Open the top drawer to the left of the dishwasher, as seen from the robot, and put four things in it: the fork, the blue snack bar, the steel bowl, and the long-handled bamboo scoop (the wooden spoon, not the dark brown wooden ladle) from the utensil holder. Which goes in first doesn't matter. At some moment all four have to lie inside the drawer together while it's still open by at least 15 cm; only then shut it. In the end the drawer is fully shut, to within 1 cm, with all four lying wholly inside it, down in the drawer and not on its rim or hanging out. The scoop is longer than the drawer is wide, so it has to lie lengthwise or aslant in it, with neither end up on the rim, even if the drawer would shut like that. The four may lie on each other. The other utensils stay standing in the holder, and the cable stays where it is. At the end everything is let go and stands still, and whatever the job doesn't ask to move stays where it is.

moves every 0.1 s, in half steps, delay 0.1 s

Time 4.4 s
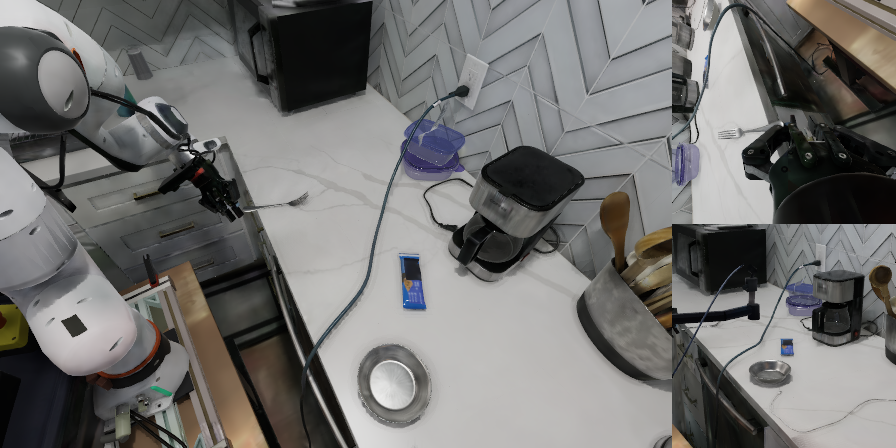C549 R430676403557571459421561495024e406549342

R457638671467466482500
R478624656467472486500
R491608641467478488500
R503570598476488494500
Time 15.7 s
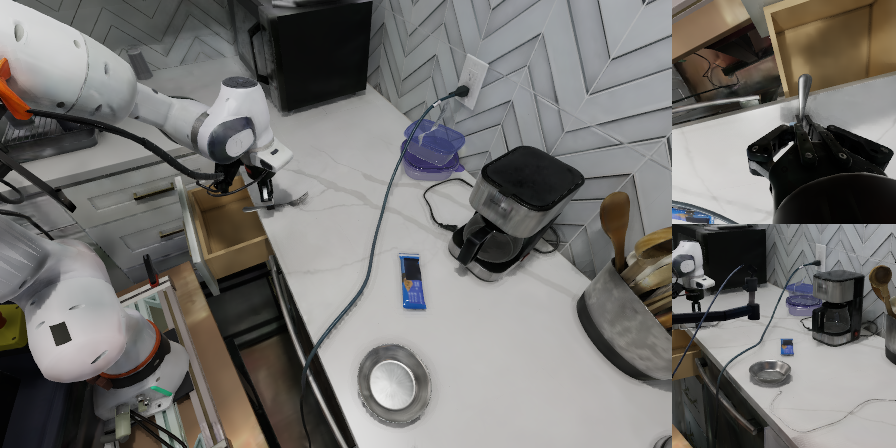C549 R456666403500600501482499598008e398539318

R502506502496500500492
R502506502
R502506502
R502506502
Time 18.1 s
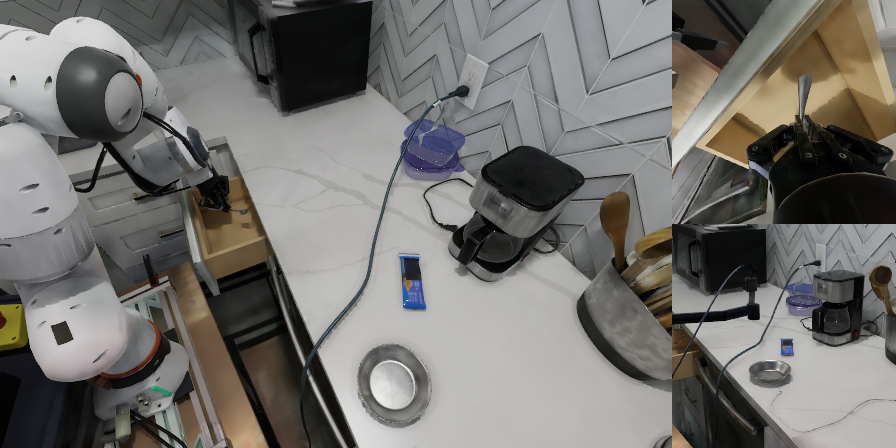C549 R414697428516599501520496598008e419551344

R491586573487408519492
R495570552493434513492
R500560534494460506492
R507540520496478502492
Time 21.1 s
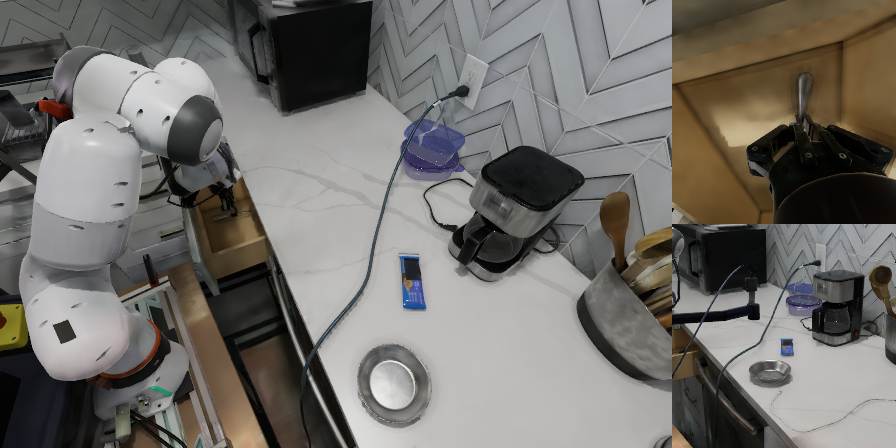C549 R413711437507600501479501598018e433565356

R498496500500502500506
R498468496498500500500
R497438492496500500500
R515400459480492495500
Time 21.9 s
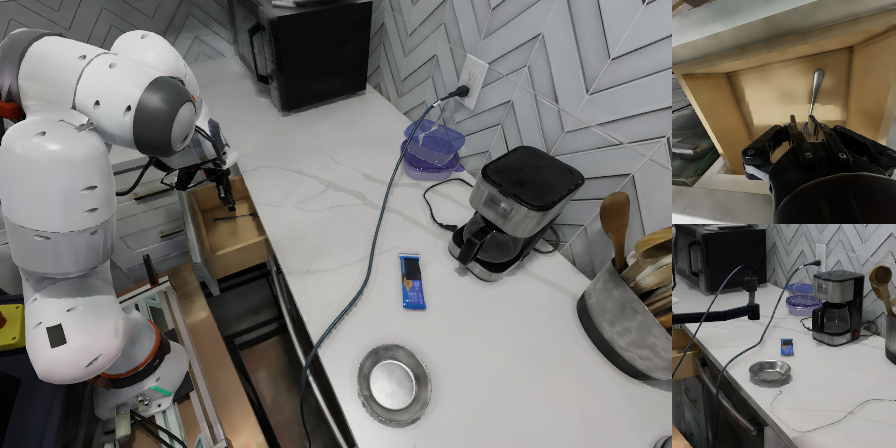C549 R419690425512597481472522593025e425554345

R578350379446468506500
R587362390453468517500
R592374400460470527500
R591398416468474532507
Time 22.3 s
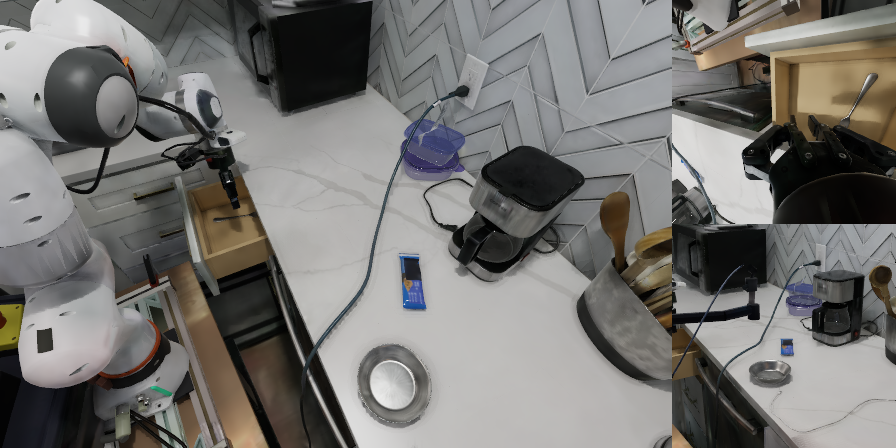C549 R432670407514590458457543579025e415546335

R587414428476476536507
R588432438483478539512
R590442442489478541507
R612452438493478545514
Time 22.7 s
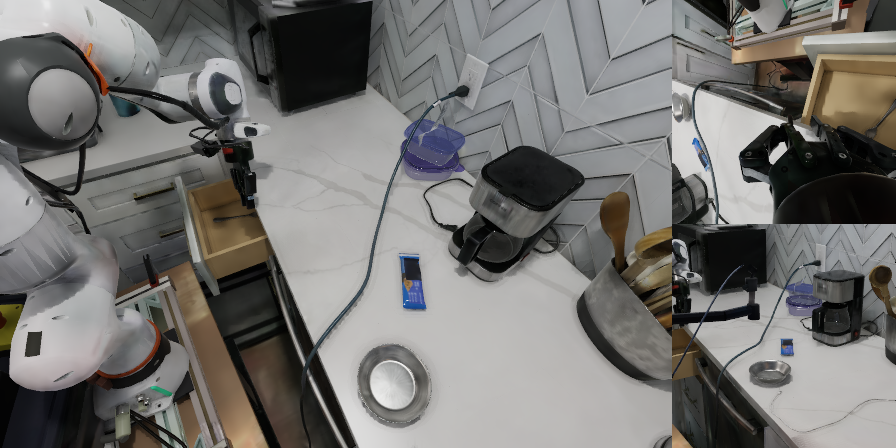C549 R446660396505586449441544568039e412543330

R630458433497476546509
R648468428503472544516
R659478425509470542510
R665486423514468537517
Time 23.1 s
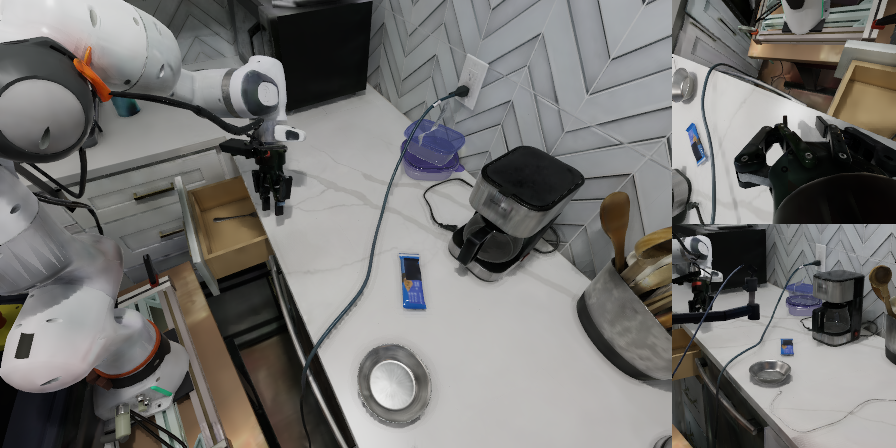C549 R467655383494586449426530560058e414543327

R669490425520466533510
R675494426528464526517
R677498424534462522509
R677498422537460518508
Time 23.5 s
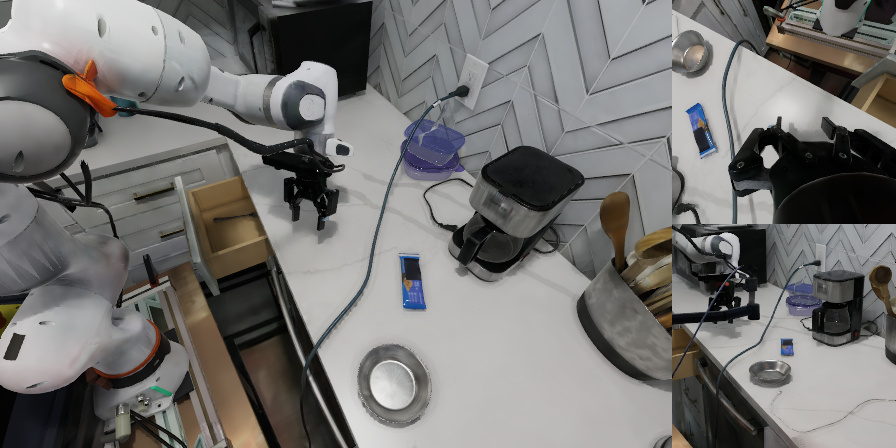C549 R491653369489590457414513549077e418543323

R673498420541458513500
R671500420543458509500
R669502421546458505500
R669506421548456499500
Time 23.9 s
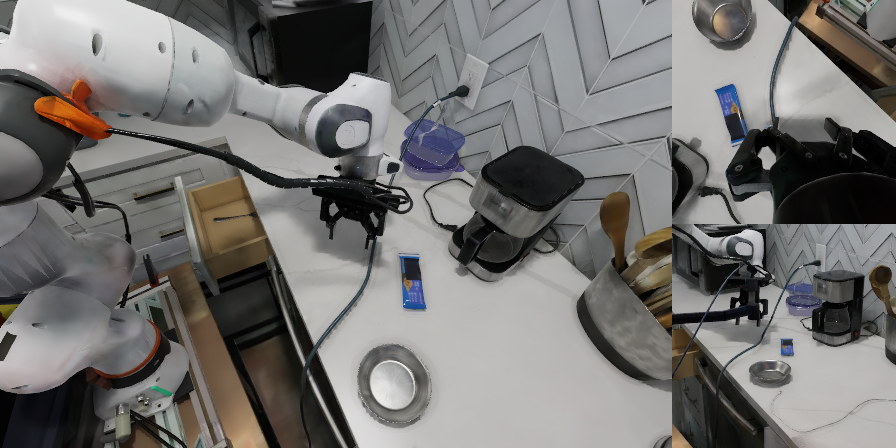C549 R515651354492596473405501532076e422543318

R671508418550456495500
R656510430544460493500
R638512441538464493500
R596514472528476496500
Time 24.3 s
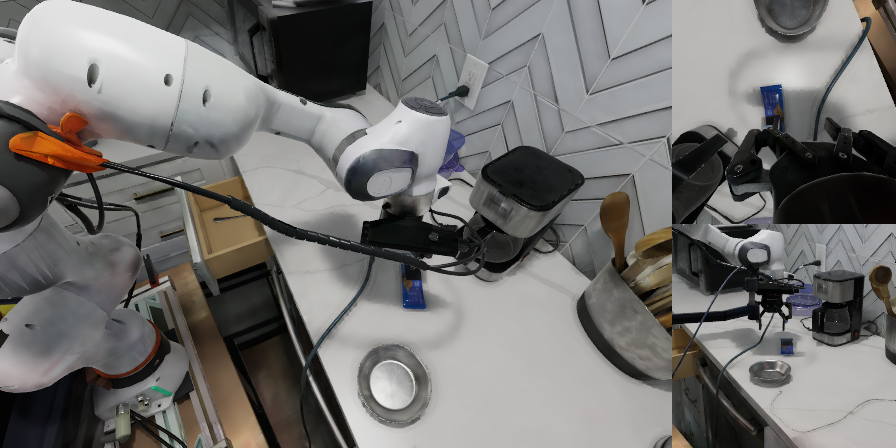C549 R537650339499600492401500512076e427544313

R562514498518486499500
R537514514512492499500
R525510518508494499500
R521508517506496500500
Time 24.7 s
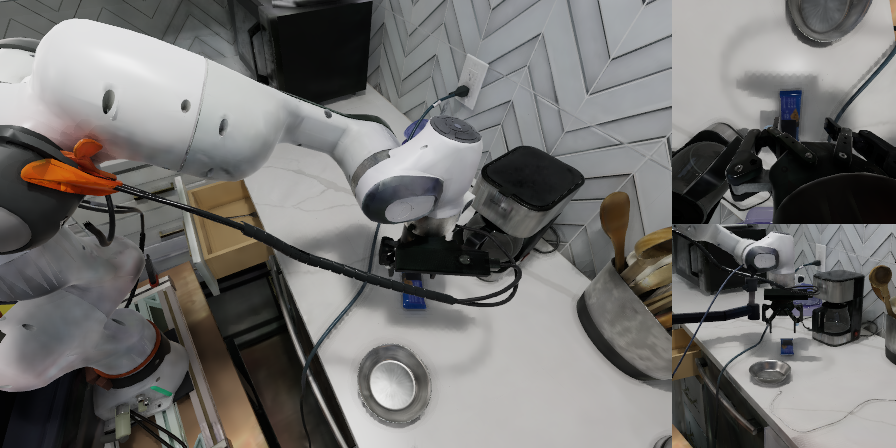C549 R542651337500600497400500507076e431546310

R521510517506498500500
R519510513
R515510509
R510508503
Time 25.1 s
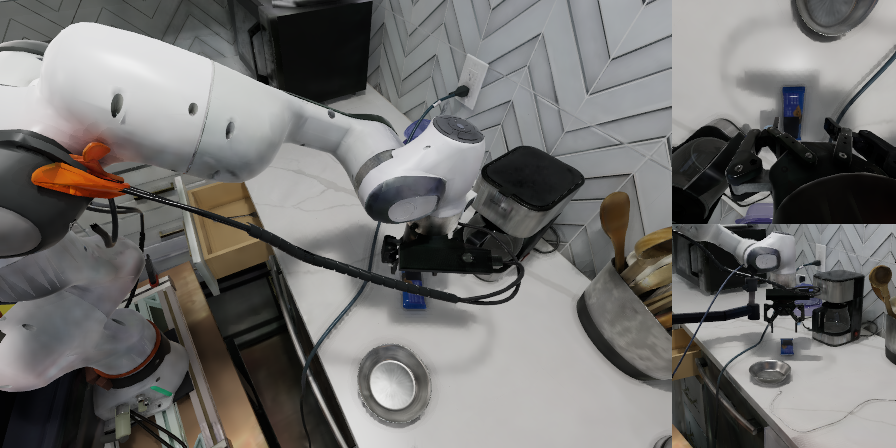C549 R544652339500600499400500506076e433546310

R504502500
hold
R498496496
R496496496
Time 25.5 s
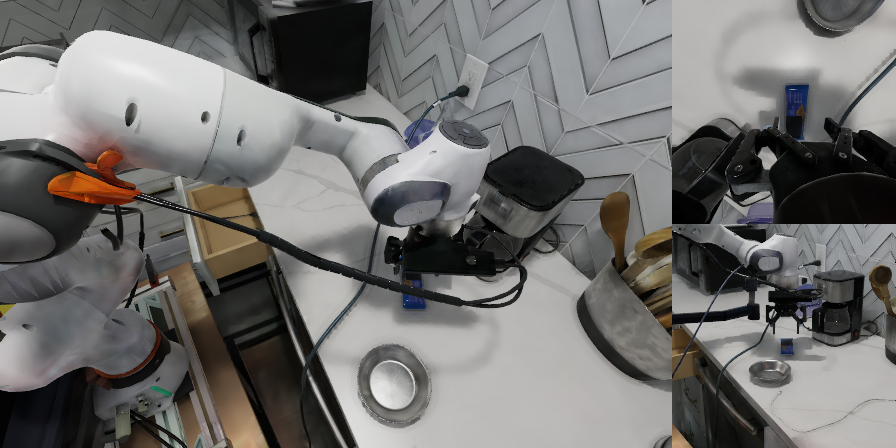C549 R545652339500600500400500506076e434547309

R496496496
R496498496
R496498496
R496498498
R496498498
R496498498
R496498498
R496498498
R494498498
R494500498
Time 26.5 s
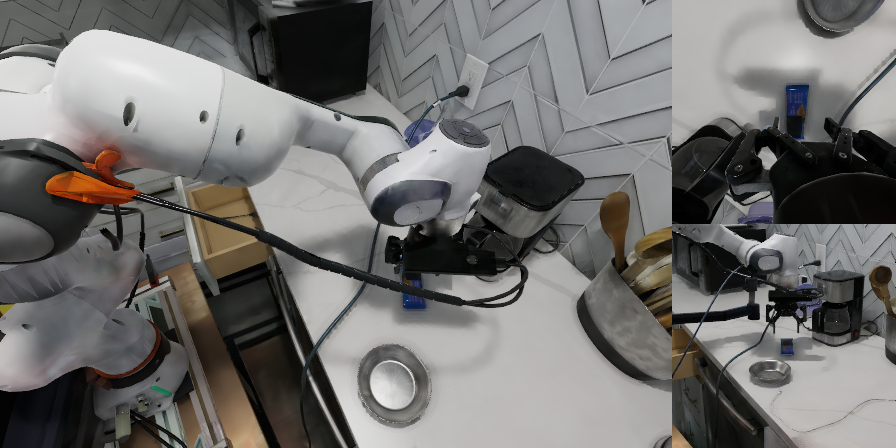C549 R545652339500600500400500506076e434547309

R494502498
R494502498
R496502498
hold
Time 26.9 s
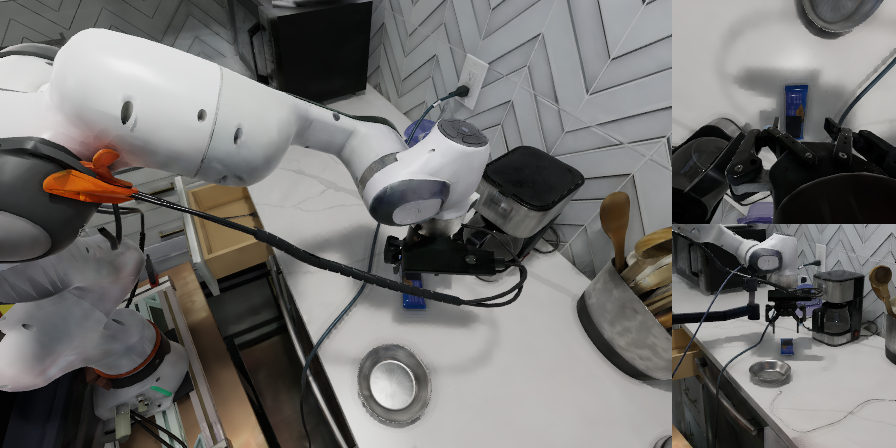C549 R544652339500600500400500506076e434547309

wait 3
R504528502
R508556505500504500500
R510574505
R516584505
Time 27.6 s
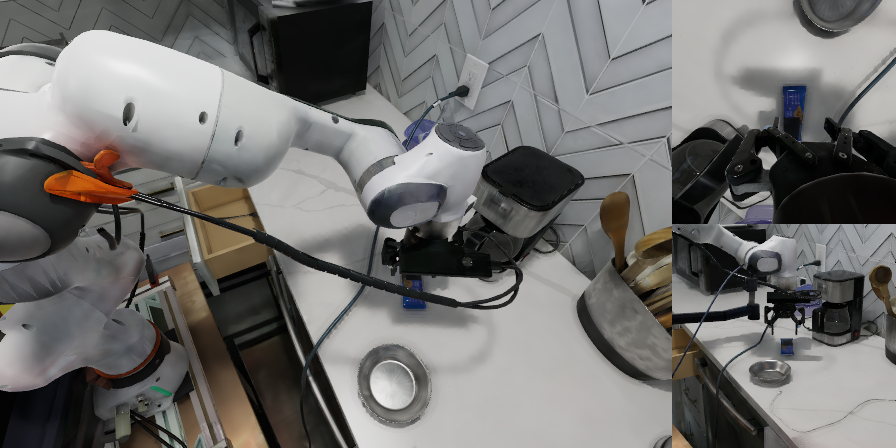C549 R543656339499600500400499507076e435547309

R518574503
R518562503
R518540503
R518524503
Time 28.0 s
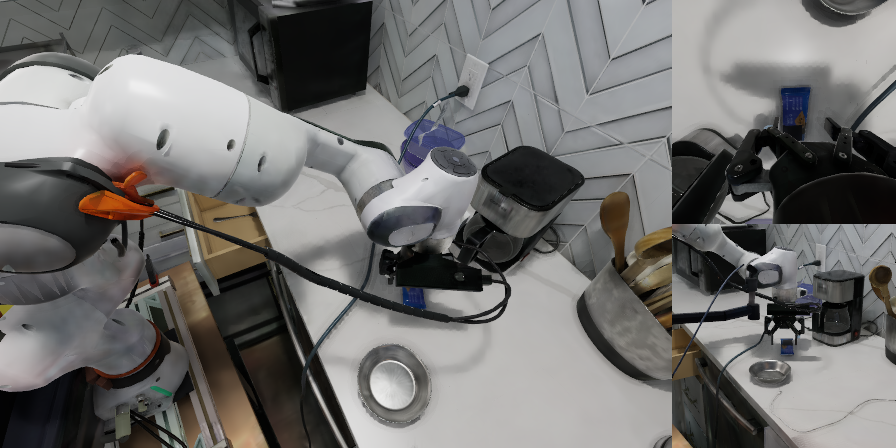C549 R543664339498600501400498507076e438549308

R518514503498502496460
R518510503496502496460
R514510503498500496460
R512510503498500498460
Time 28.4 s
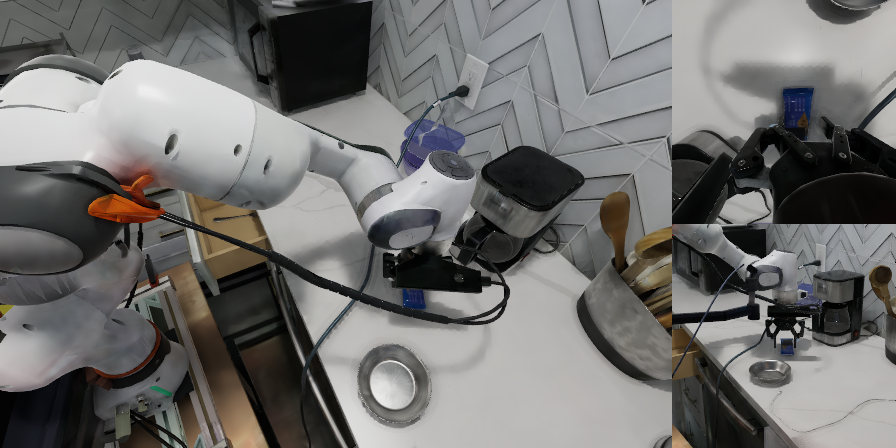C549 R544665339500600500400500508054e439550308

R510506503500500500460
R506502500500500500460
R504500500500500500462
R502500500500500502462
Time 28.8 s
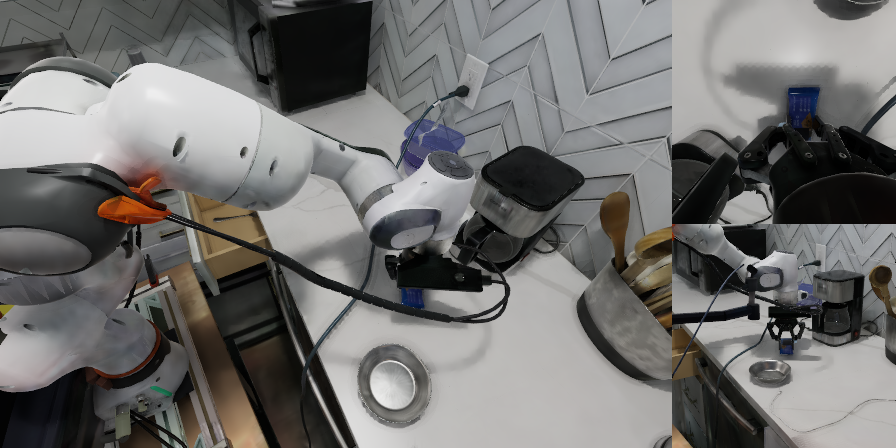C549 R545666340501600500400501508039e440550308

R500500500500500502462
hold
hold
R496500500
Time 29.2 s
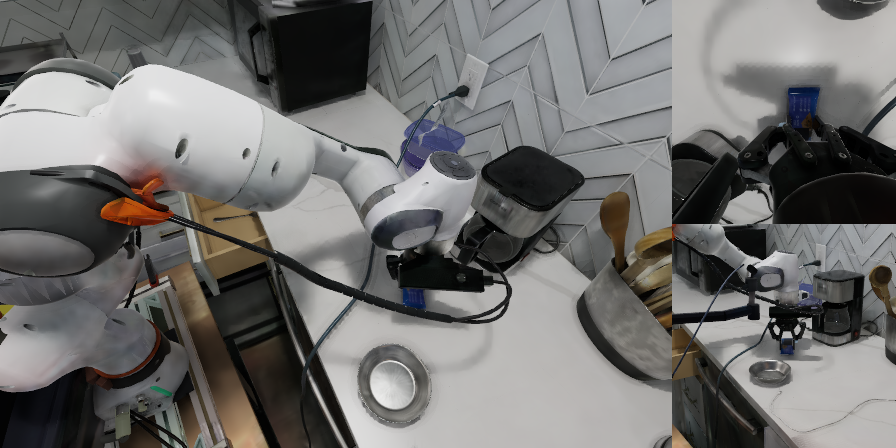C549 R546666340501600500400501508039e440551308

R496500500
R483484511500504504490
R469468522501506508490
R439438550499512514490
R413410576499518520490
R390394596495522522490
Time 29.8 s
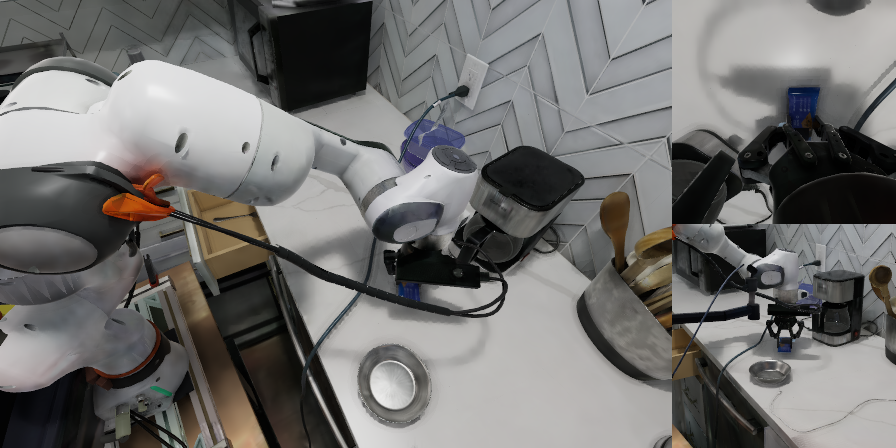C549 R541663344494600499401494512039e438550310

R375390603491522523490
R357404608487522521490
R345420611483520521490
R333444611479520521490
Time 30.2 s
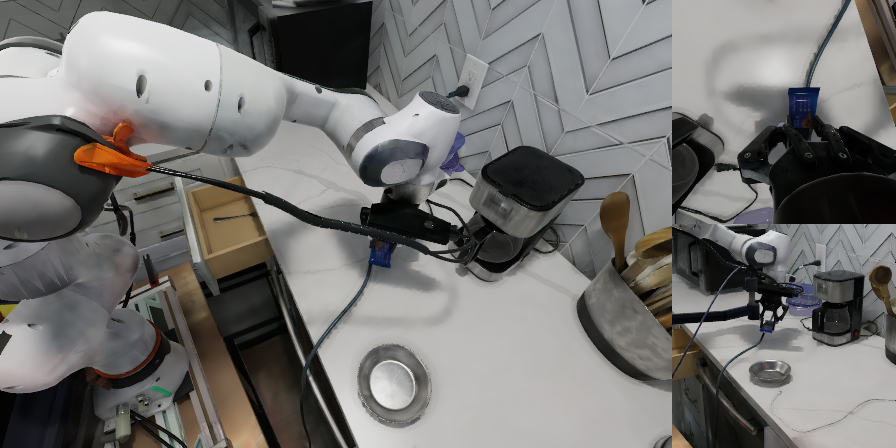C549 R523650361482598494404484523039e432546316

R327460612475518522490
R325476610475518518490
R325484608473516516490
R325488606475516514490
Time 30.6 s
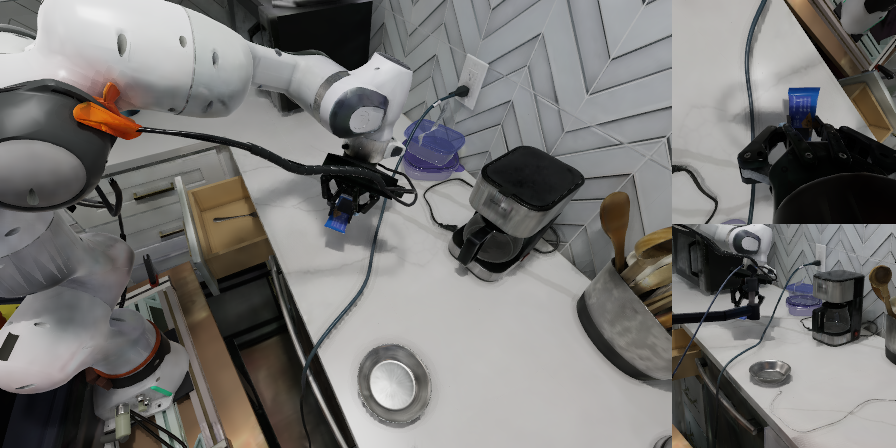C549 R498646379472594482408479533039e426545321

R323490604475516512490
R320492598476518508490
R318494594476518506490
R311498577476518506490
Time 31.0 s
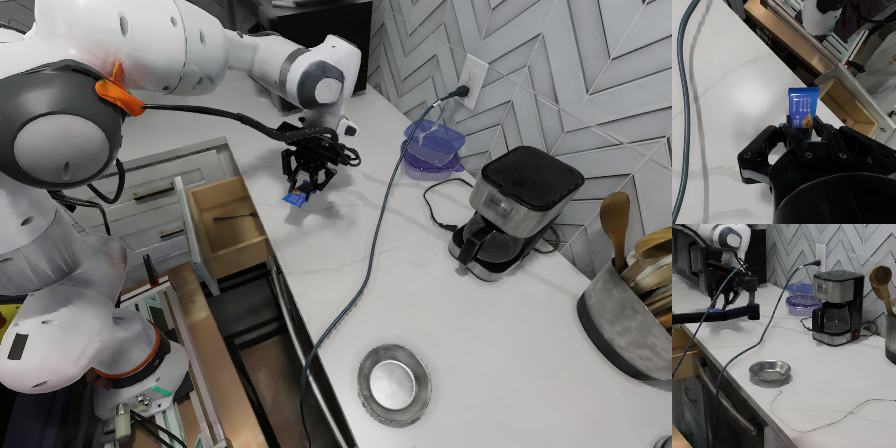C549 R472645396467590472411481542039e423545326

R304502561476516506490
R298510537476518504490
R295518518476518502490
R304530503478520497490
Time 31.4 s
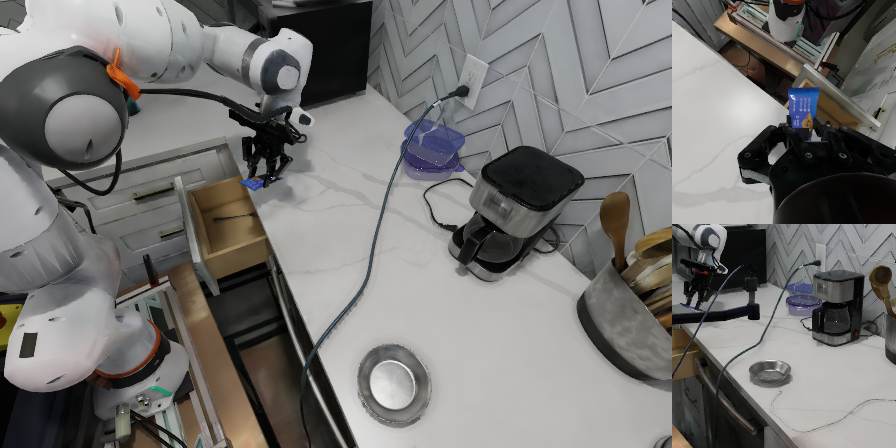C549 R443647406463586464415484550039e419545330

R315538492480520493490
R356566500485526485490
R391594513488530477490
R438620528496534468490
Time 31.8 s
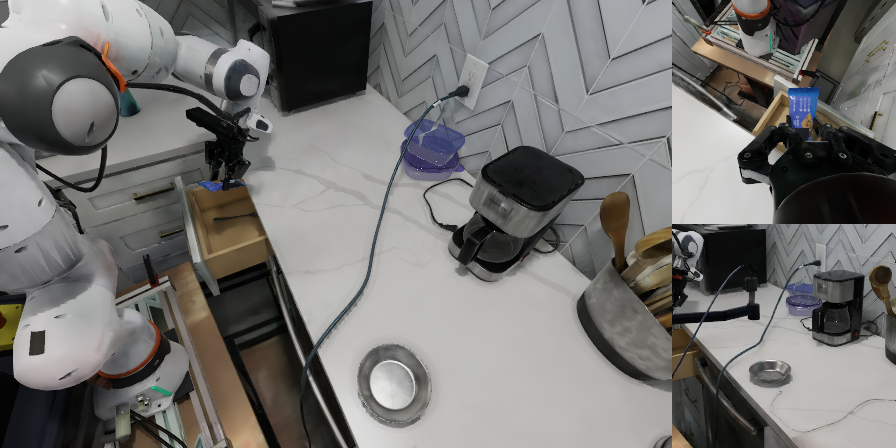C549 R419654408464583458419494559039e416545333

R469636540502536466490
R491656551511540457490
R500670556519544453490
R497662548525542454490
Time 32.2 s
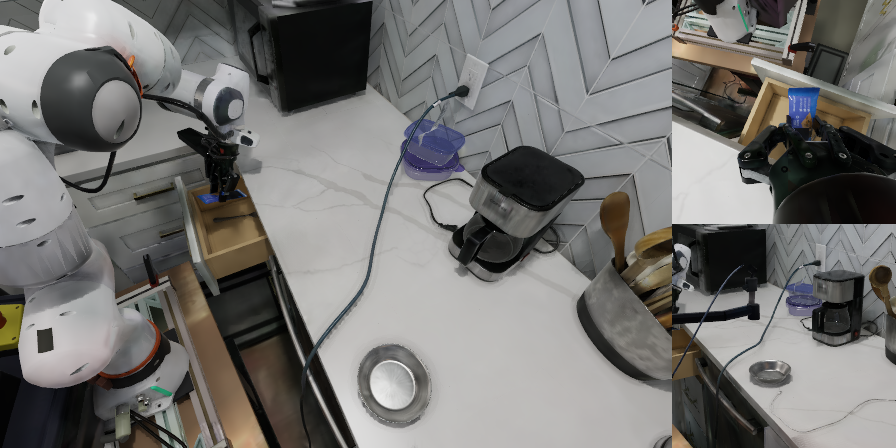C549 R416675416475591468432507573039e419548338

R493646539529540456490
R490626531531536460490
R490612527534534462490
R489600523532530466490
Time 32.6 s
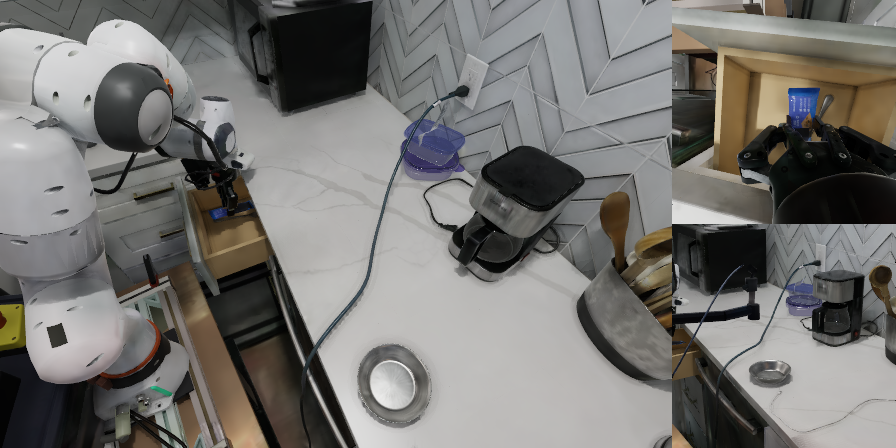C549 R416697424492599485449509586039e423553345

R489592519530528470490
R491574511523520480490
R492556505515514491490
R498530500510508497490
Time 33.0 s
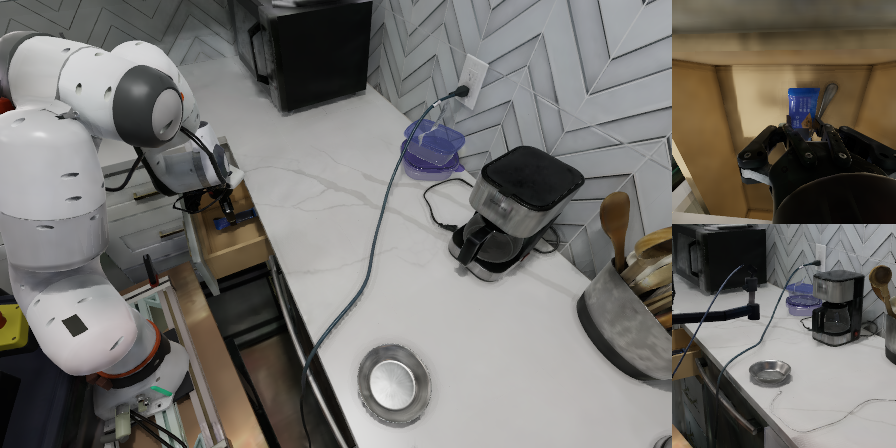C549 R414710426504600496459505591039e422557352

R502510500506504500490
R504498502506502500490
R502492504
R500492504
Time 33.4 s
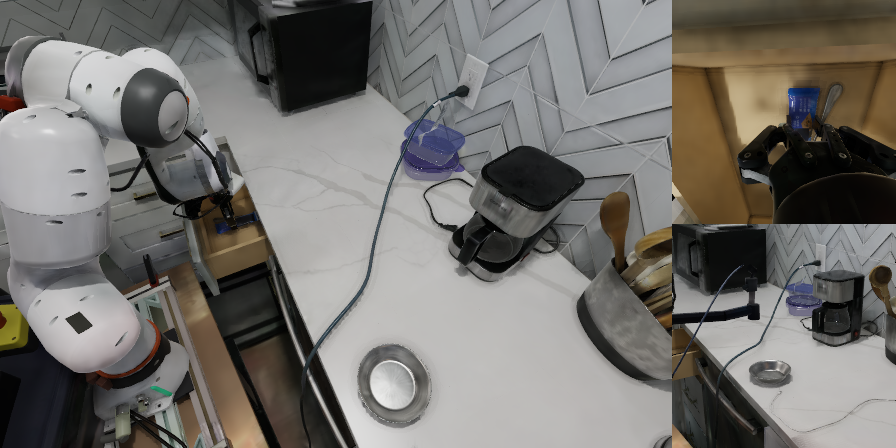C549 R414712426504600497461504592039e423558354

R498492502
R498492498
R500494496
R499494492
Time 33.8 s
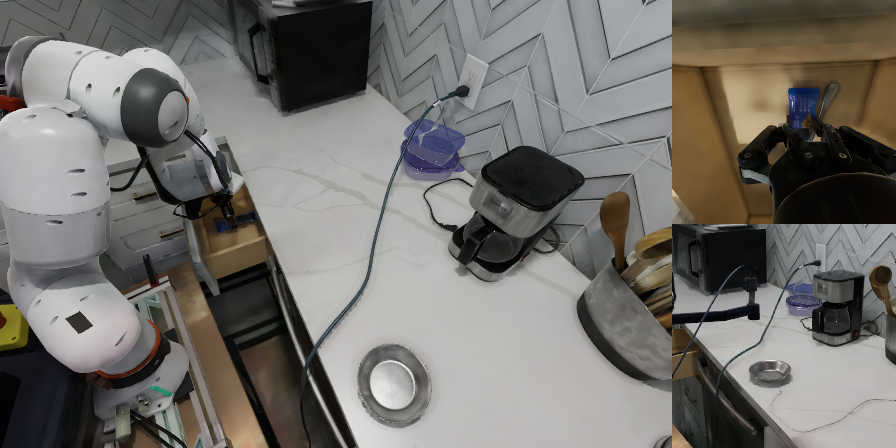C549 R414712427504600499461502592039e422558354

R501494492
R501494492
R502494496
R502496498
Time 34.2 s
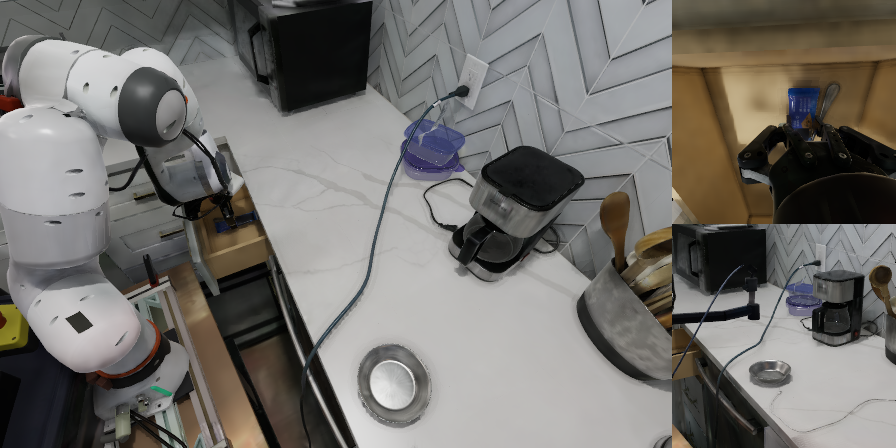C549 R414712426504600499461502592039e422558354

hold
hold
hold
hold
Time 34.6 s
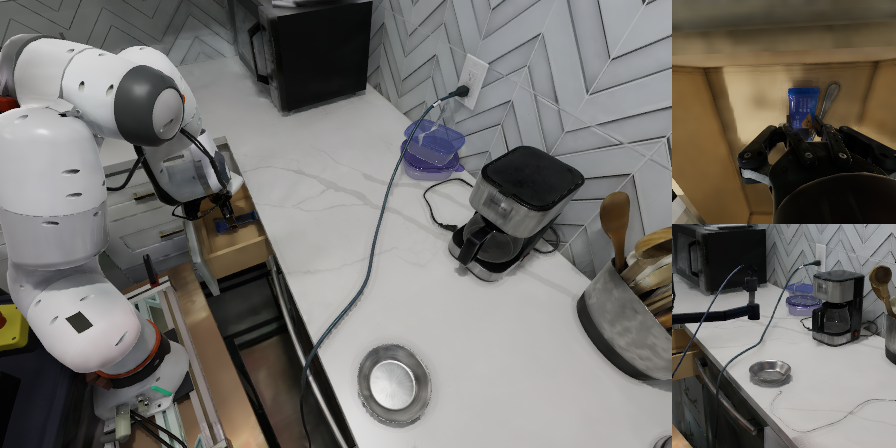C549 R414711426504600500461502592039e422557353

R498500500500500500522
R498500500500500500522
R498498500500500500522
R500496500500500500515
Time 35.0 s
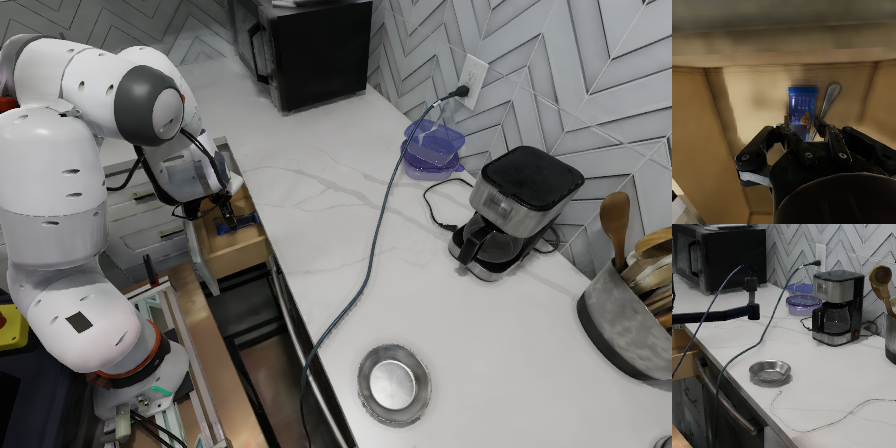C549 R414711426504600500461502592055e421557353

R504464494496500500506
R505432488494500500500
R526402446474498504500
R550380402456494505500
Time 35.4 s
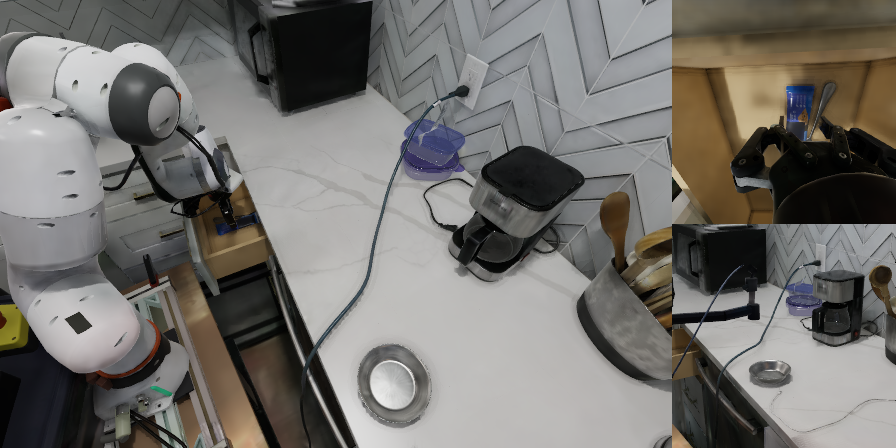C549 R415706426504600497462504593061e420554349

R569368369442490508500
R578364352439490512500
R578362350439490518500
R575364357441492524500
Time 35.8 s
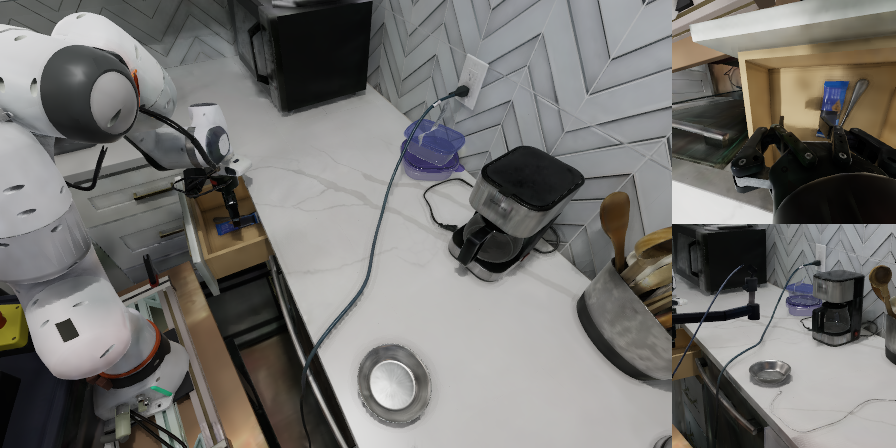C549 R428688406503595469460530587061e414546338

R575366363446494530495
R579370368450498533495
R590382374456502533488
R600394377462506533492
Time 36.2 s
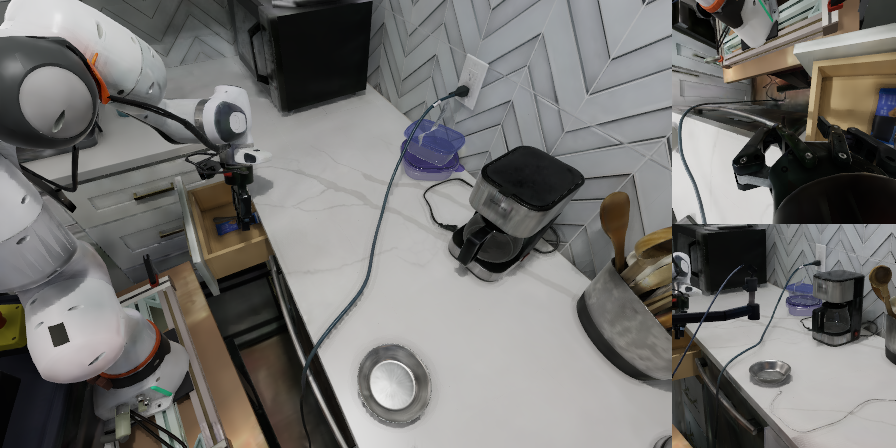C549 R442669384495583444456548576053e411543331

R607414387468508526488
R613430392471506520494
R625444391477506514489
R633452391479508509493
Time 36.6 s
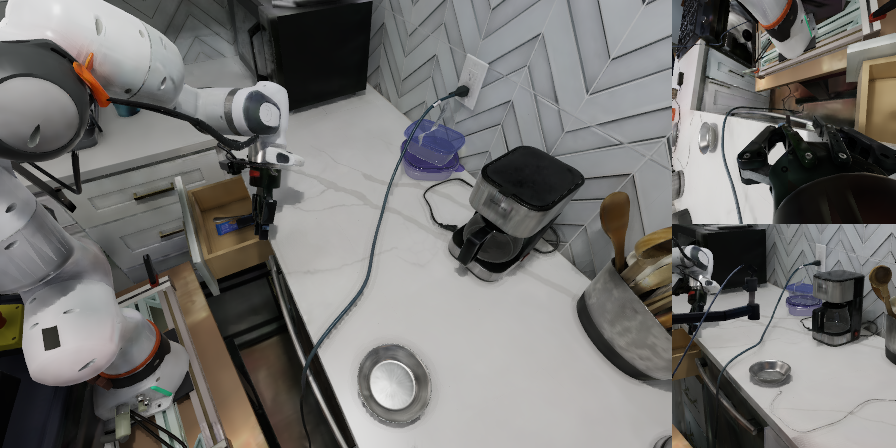C549 R460658366487574434456556570039e413543327

R641460388484508505488
R647468386486510501492
R646474382494508496493
R646480382497508492500
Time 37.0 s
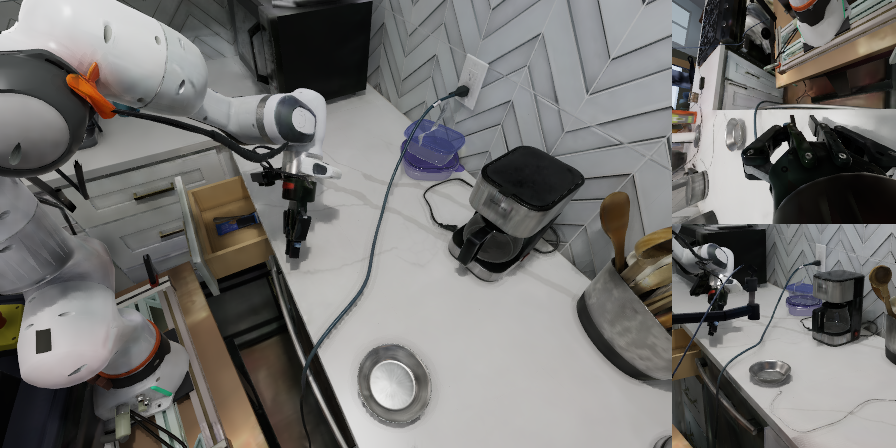C549 R482652347487569429463563568025e417543324

R648488380507504485500
R648494378513502479500
R644496374520500471500
R636496371524498466500
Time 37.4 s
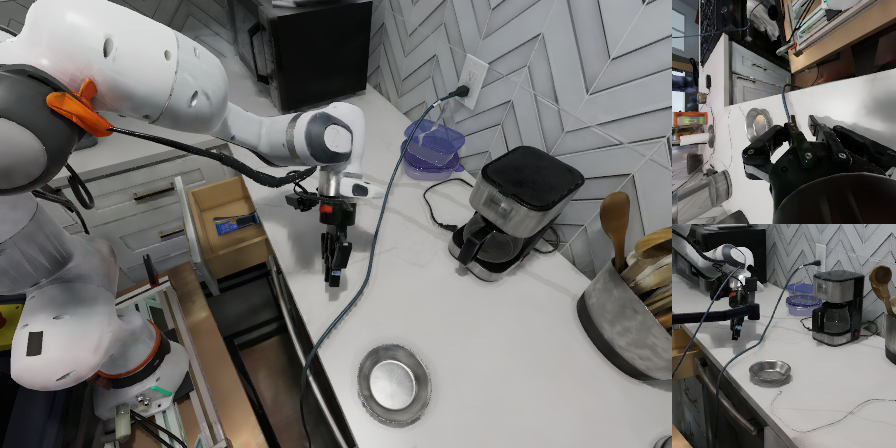C549 R506651328493573432474564572024e419542320

R610498380526496466500
R589500392524494466500
R550502433517494479500
R520502467509494491500
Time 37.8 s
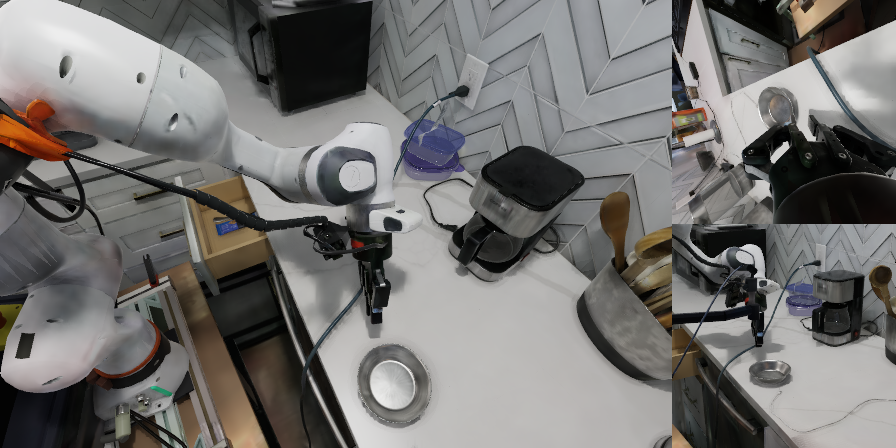C549 R523650310508581442487559580024e417541315

R502504494504494500500
R498504504500492502500
R498504504500494502500
R500504502500494504500
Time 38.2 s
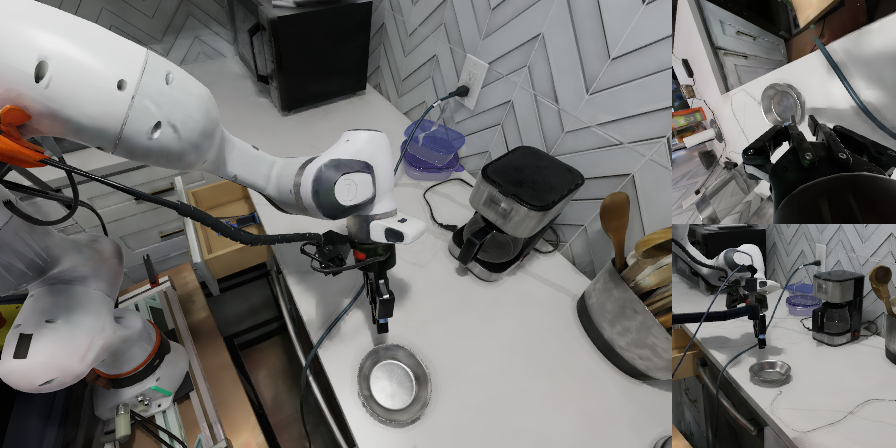C549 R523650309510582443488558581024e415541314

R500502502500494504500
hold
hold
hold
